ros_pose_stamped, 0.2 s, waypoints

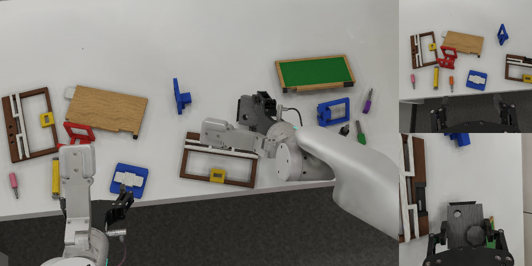R 633 -76 65, 66 14 -73, 75 -16 65, 58. L 462 218 208, 71 -1 -70, -2 -100 0, 71. Camera 193 89 1060, 38 -5 -92, -12 -99 0
right_pose: {position: {x: 0.6328, y: -0.0760, z: 0.0653}, orientation: {x: 0.692, y: 0.623, z: 0.315, w: 0.184}}
right_gripper: {position: 0.0579}
left_pose: {position: {x: 0.4618, y: 0.2183, z: 0.2077}, orientation: {x: 0.922, y: -0.009, z: 0.387, w: 0.003}}
left_gripper: {position: 0.0706}

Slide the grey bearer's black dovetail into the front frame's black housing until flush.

right_pose: {position: {x: 0.6337, y: -0.0684, z: 0.0704}, orientation: {x: 0.643, y: 0.672, z: 0.292, w: 0.224}}
right_gripper: {position: 0.0166}
left_pose: {position: {x: 0.4618, y: 0.2184, z: 0.2077}, orientation: {x: 0.922, y: -0.009, z: 0.386, w: 0.003}}
